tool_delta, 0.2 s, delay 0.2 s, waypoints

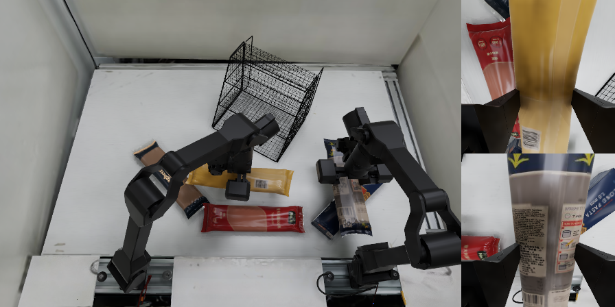R 314 844 384, -1 100 -1, 100 1 1, 60. L 24 860 406, -1 100 -1, 11 1 99, 55. Camera 959, 0 87 49, 100 0 0

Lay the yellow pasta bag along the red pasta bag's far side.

R500500500500500499476 L456499519500499489481
